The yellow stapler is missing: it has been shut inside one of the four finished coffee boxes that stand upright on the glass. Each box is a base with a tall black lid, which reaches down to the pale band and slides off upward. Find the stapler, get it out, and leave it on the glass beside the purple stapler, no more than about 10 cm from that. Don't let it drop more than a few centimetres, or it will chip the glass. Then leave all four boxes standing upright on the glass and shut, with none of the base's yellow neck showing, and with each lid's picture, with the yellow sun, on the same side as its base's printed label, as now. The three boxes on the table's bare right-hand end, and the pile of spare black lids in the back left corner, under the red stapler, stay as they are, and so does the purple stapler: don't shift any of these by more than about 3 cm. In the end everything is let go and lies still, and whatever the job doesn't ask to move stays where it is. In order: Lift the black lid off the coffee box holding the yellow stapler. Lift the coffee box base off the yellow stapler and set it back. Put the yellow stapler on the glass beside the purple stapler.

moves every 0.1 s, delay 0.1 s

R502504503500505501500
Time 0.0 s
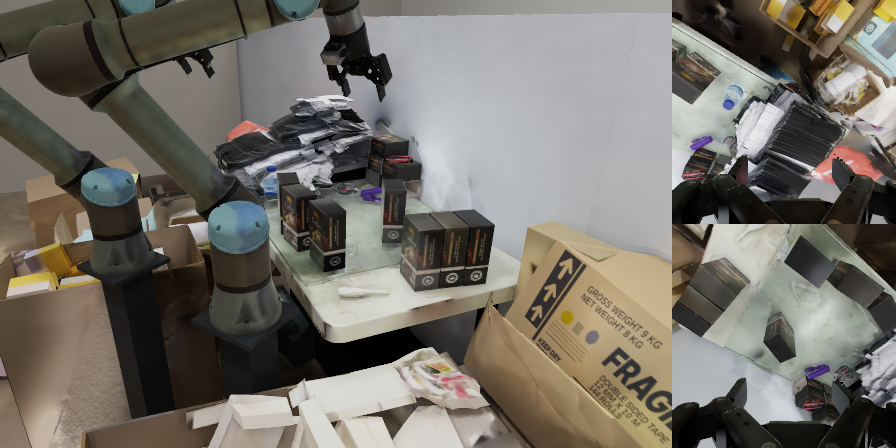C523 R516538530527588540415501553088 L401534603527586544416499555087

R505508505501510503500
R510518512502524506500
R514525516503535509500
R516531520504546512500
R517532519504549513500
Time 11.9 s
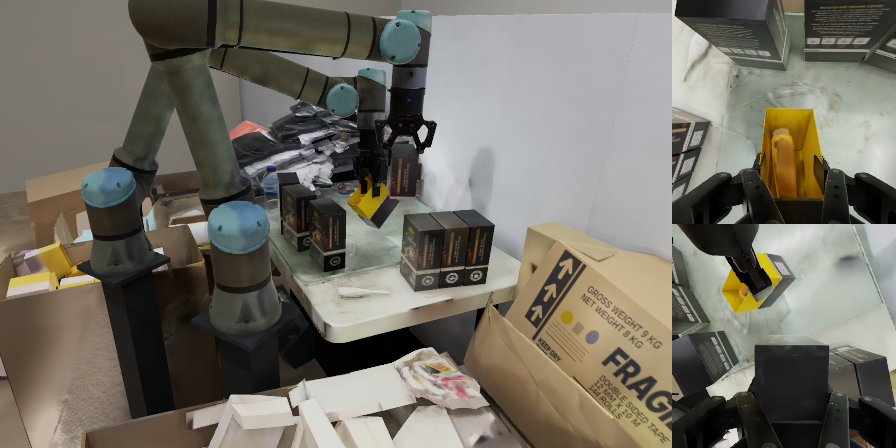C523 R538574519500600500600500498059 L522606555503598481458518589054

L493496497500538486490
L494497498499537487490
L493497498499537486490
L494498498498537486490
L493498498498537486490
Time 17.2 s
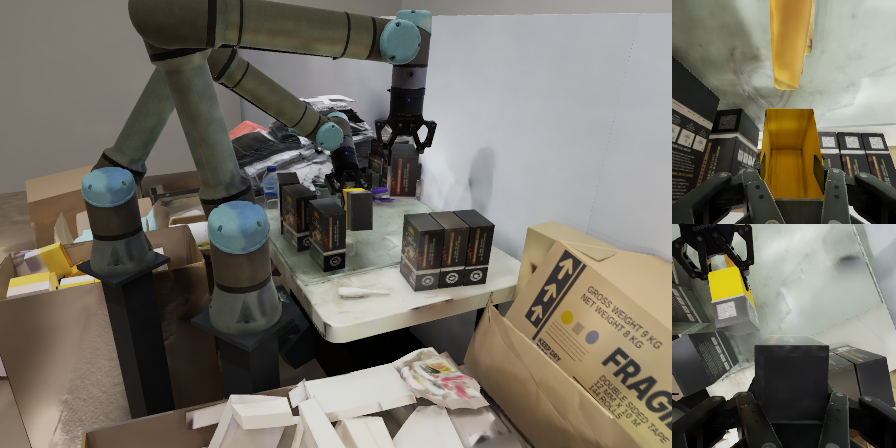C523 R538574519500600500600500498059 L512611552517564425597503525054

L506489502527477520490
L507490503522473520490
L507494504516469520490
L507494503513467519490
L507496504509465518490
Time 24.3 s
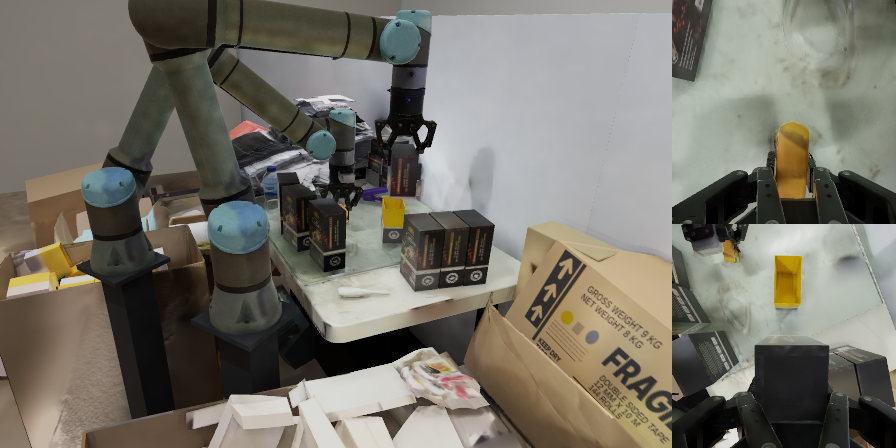C523 R538574519500600500600500498059 L503637587500600500402500478027

L499501500500500500473
L499501500500500500473
L499501500500500500473
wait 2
L499493500
L499485500
L510476511500493500490
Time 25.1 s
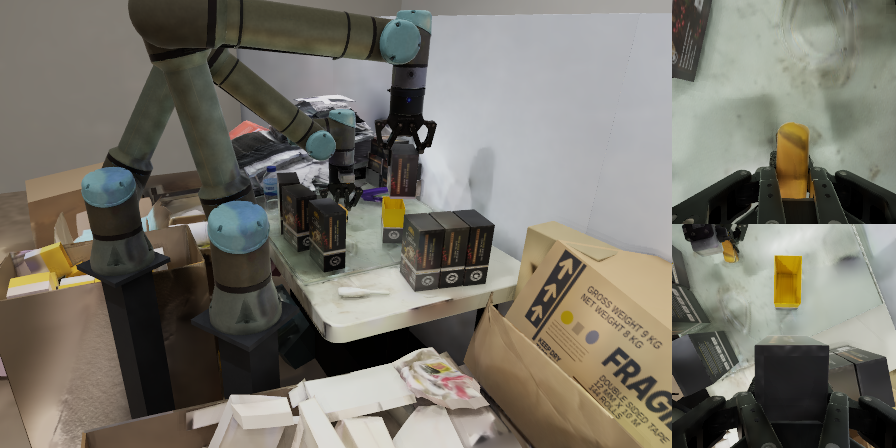C523 R538574519500600500600500498059 L502636587500600500402500478027

L523472522500487500490
L535481535500479500490
L539493538500477500490
L542500542500475500490
L542500542500475500490
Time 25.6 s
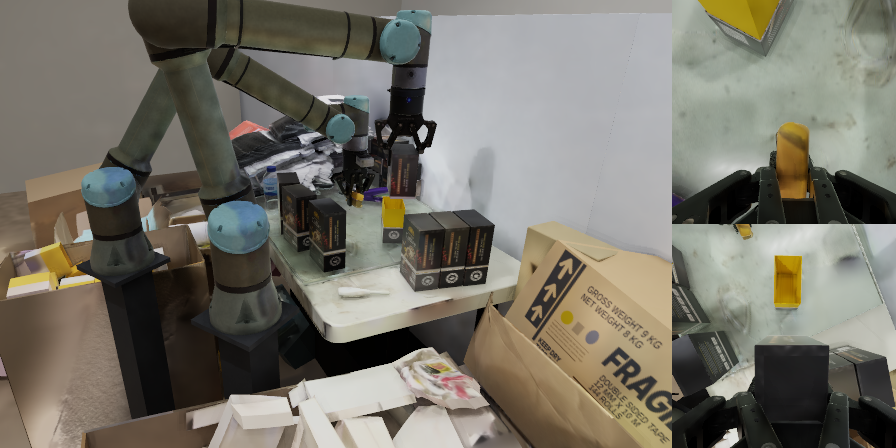C523 R538574519500600500600500498059 L519628602500600500415500448027

L540503541500476500490
L539507539500477500490
L526515526500485500490
L514520515500491500490
L502521504
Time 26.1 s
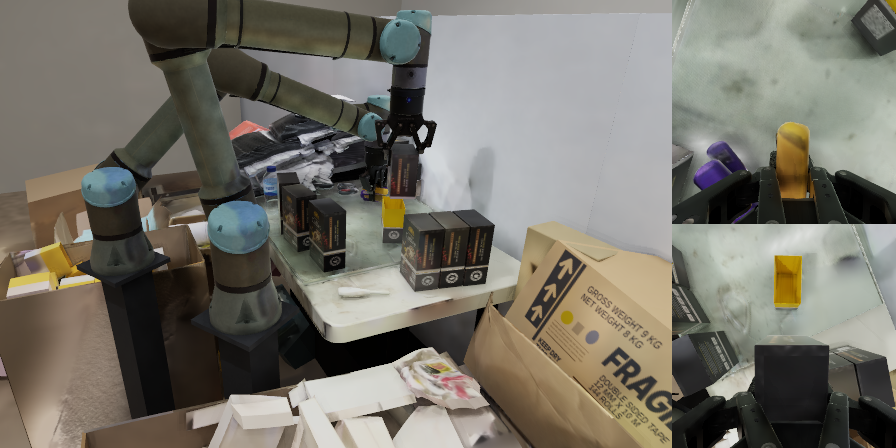C523 R538574519500600500600500498059 L531633614500600500430500428027

L501517503
L500508501
L499504500
hold
hold
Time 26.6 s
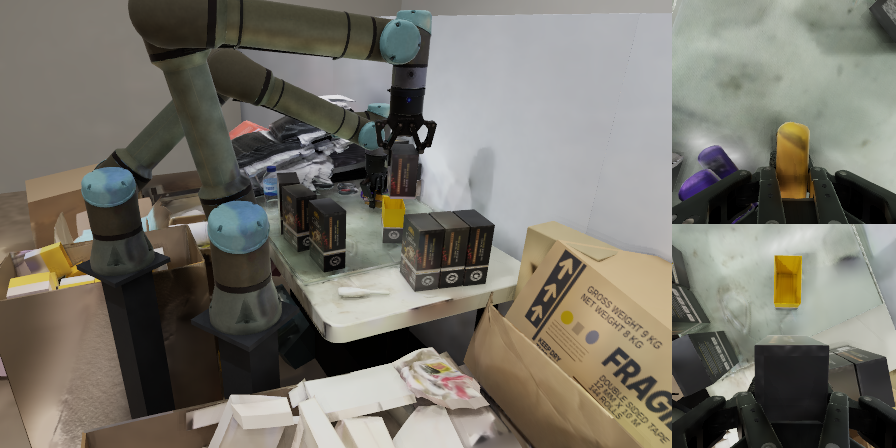C523 R538574519500600500600500498059 L531637614500600500431500427027

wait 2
L500500501500500500516
L500499501500500500516
L500500501500500500516
L500500500500500500510
L500493500
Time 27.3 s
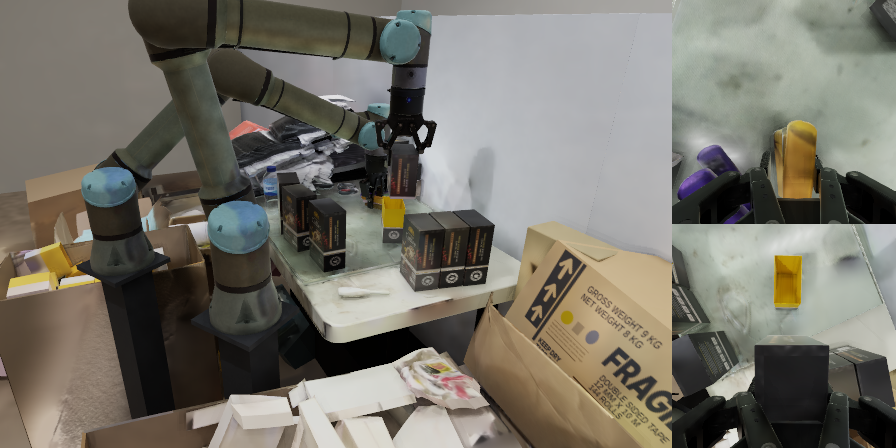C523 R538574519500600500600500498059 L531637614500600500431500427042

L500486500
L500467500
L501454501
L501440501
L500437500
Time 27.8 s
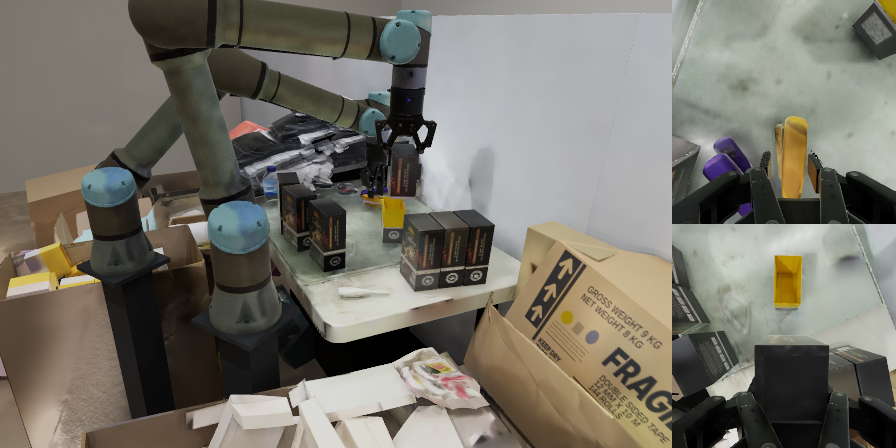C523 R538574519500600500600500498059 L531623615500600500431500427042

L496431501501503500500
L493429502502507500500
L482429505504516501500
L474432507506523502500
R500501506 L463441509508532502500
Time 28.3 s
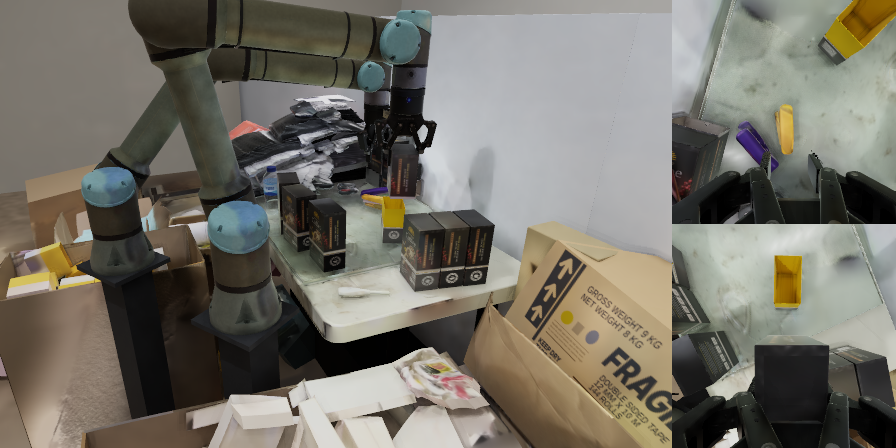C523 R538574519500600500600500498059 L526592616499600504420502440042

R501503511 L459449510509537503500
R501507526 L455460511510540503500
R501510536 L456464512511540503500
R501512545 L457469511510538502500
R501512545 L459470510509537503500
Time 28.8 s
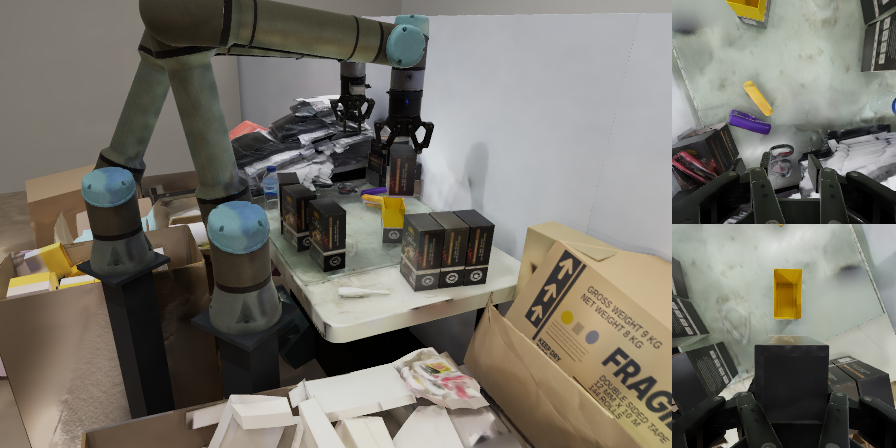C523 R539578532500600500600500498059 L505572621503598521400502502042

R501509535 L469478507507527502500
R500506524 L478485505505519502500
R501502510 L490494502502507500500
R500501505 L496497501500503500500
hold
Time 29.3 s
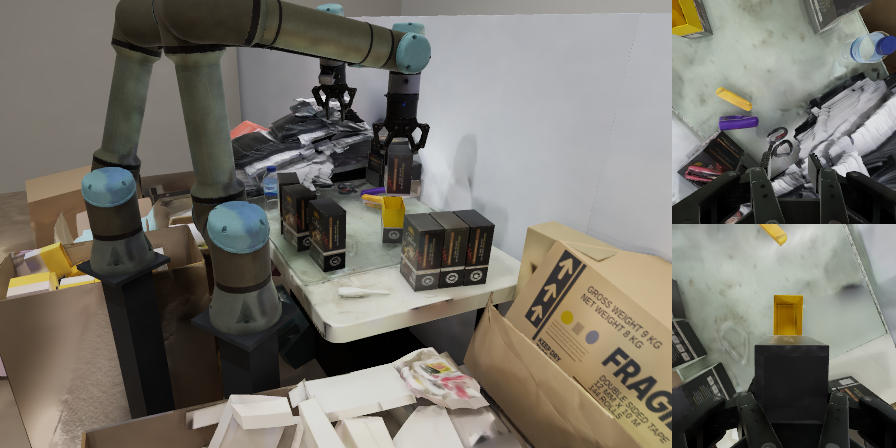C523 R539580540500600500600500498059 L498567623506597525403500523042

hold
hold
hold
R502500508501500501490
R505500515501500502490
R511503532503500506490
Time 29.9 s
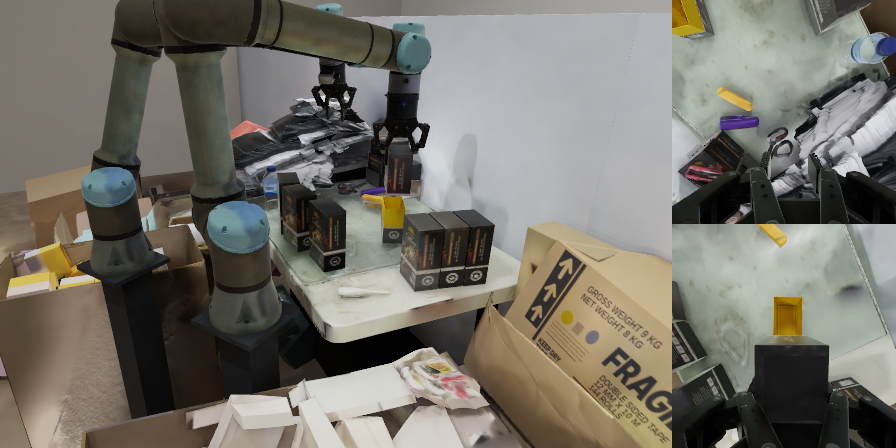C523 R540580542499600501600501498059 L498566623506597525403500523042

R514506544505500509490
R513521538507499511490
R509535522507499512490
R504537506505499509490
R503528502503500506490
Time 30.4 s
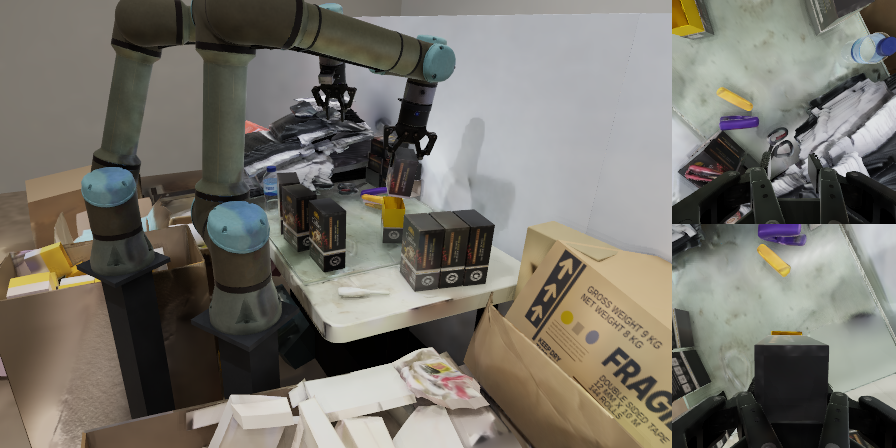C523 R544590555483598510599517500059 L498566623506597525403500523042

R499517501
R498513502
R495509504
R494507506
R494506506498500497490
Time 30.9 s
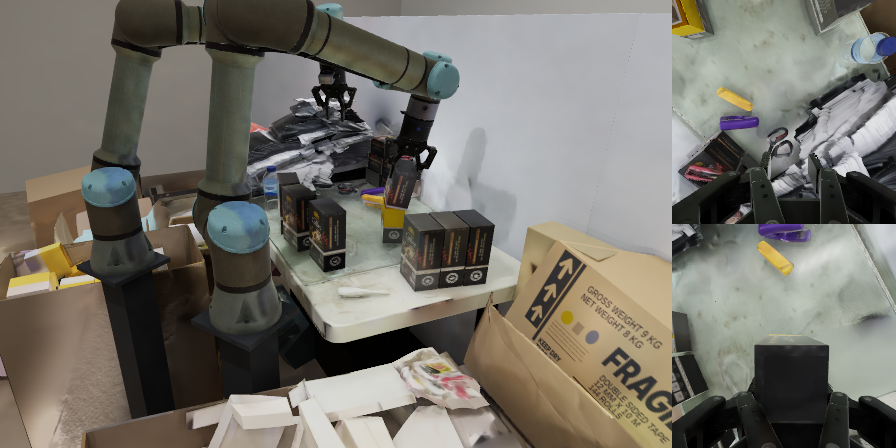C523 R543595557482598511598518500059 L498566623506597525403500523042

R494506505496500494490
R493506503494501490490
R493505503494501489490
R494505503494501489490
R495505503494500491490
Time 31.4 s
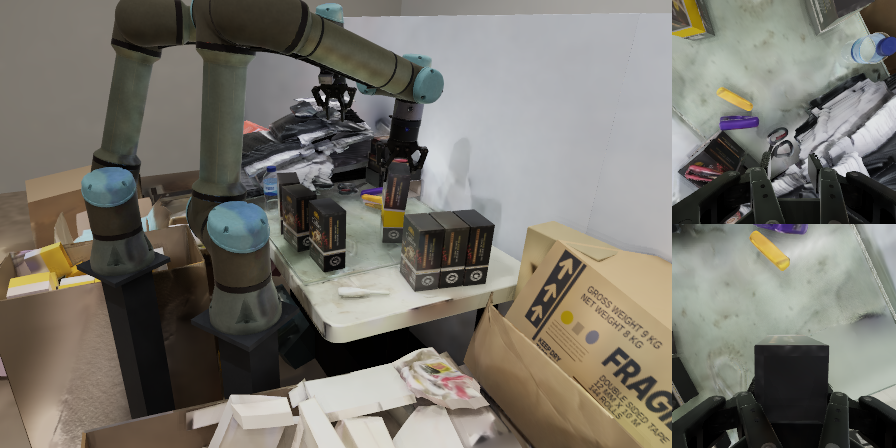C523 R540598559496600502600504498059 L498566623506597525403500523042

R497503502496500494490
R498501500498500497490
hold
hold
hold
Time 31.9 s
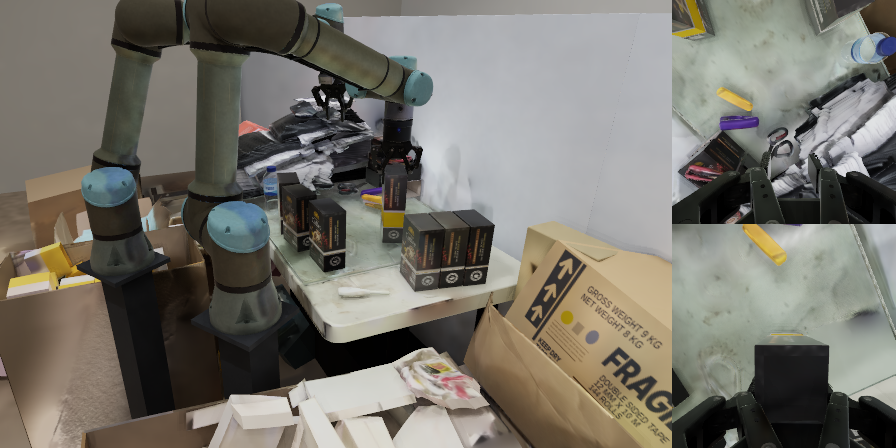C523 R539599559500600500600500498059 L498566623506597525403500523042

hold
R500505500
R500511500
R500522500
R500528500
R500526500
R500518500
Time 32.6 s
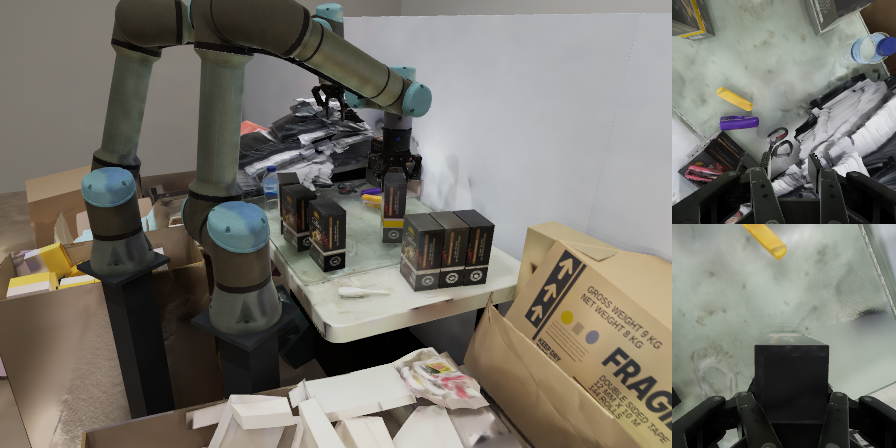C523 R540607559501600500600499498059 L498566623506597525403500523042

R500509500500500501522
R500504500500500501522
R500501500500500501522
R500501500500500500517
R500501500500500500505
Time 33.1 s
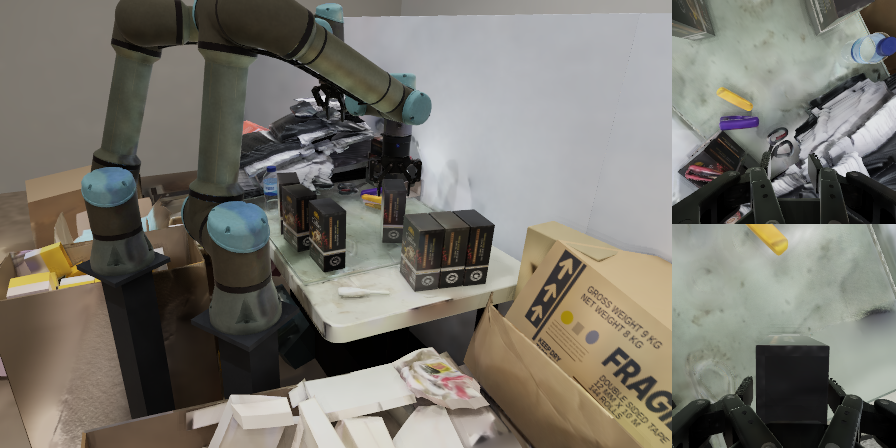C523 R539609559500600500600500498081 L498566623506597525403500523042

hold
hold
hold
R500491499
R500483500
R501459499
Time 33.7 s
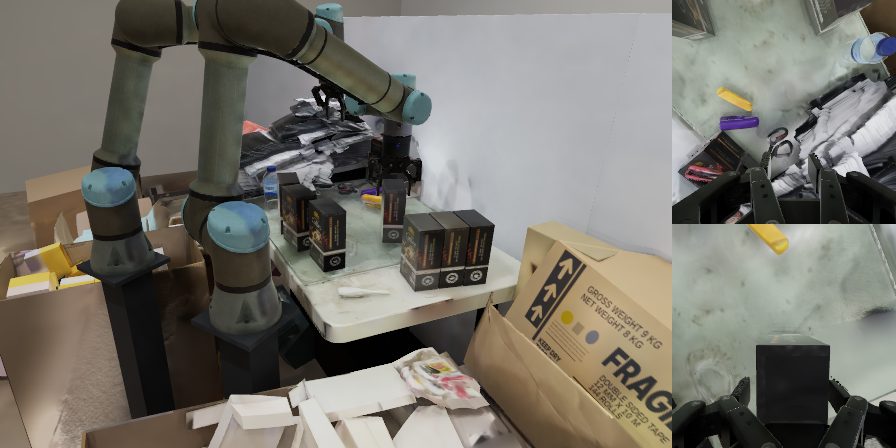C523 R539606559500600500600500498082 L498566623506597525403500523042

R500443499
R500430492
R500432487
R501449486
R500465490
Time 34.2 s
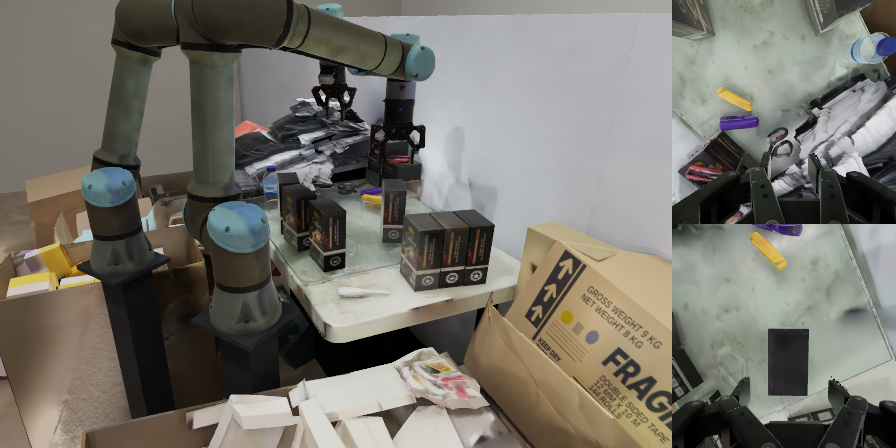C523 R539580555500600500600500498082 L498566623506597525403500523042

R500485495
R500492498
hold
hold
hold
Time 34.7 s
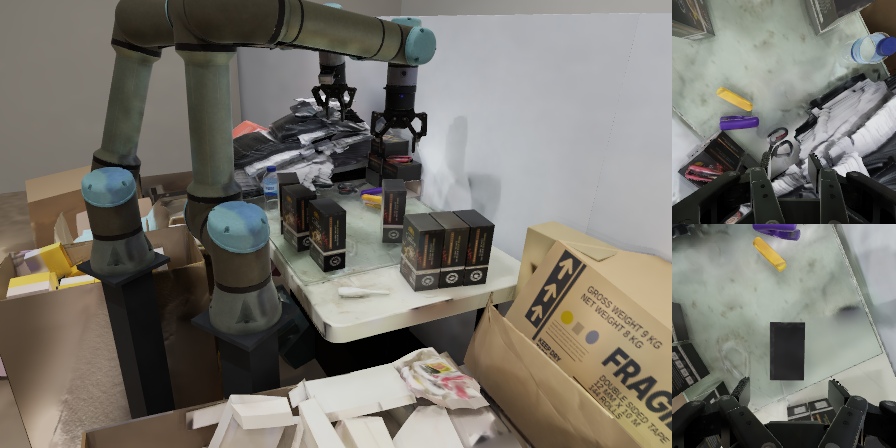C523 R539577554500600500600500498082 L498566623506597525403500523042

hold
hold
hold
hold
hold
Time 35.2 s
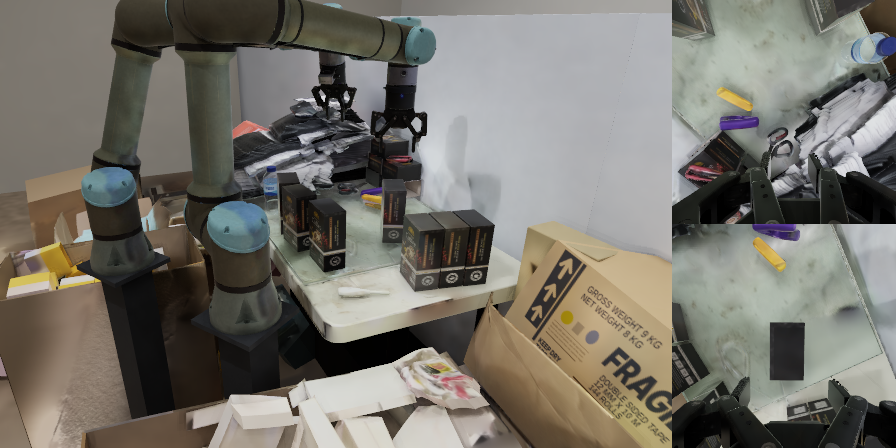C523 R539577554500600500600500498082 L498566623506597525403500523042

hold
hold
hold
hold
hold
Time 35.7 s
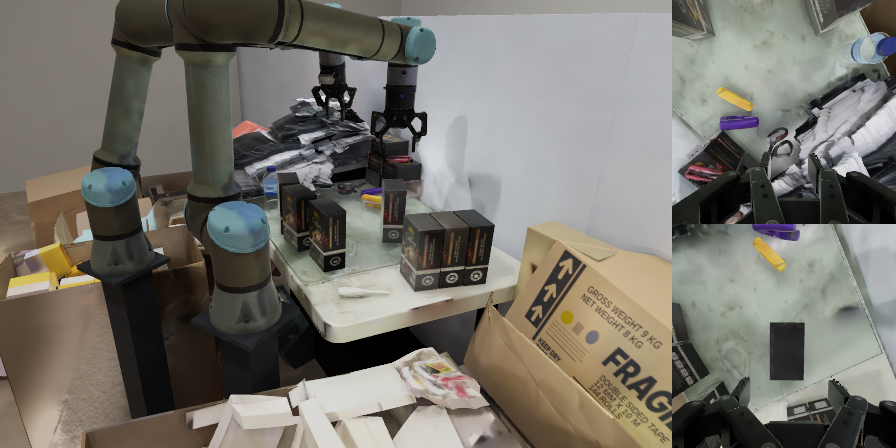C523 R539577554500600500600500498082 L498566623506597525403500523042

done
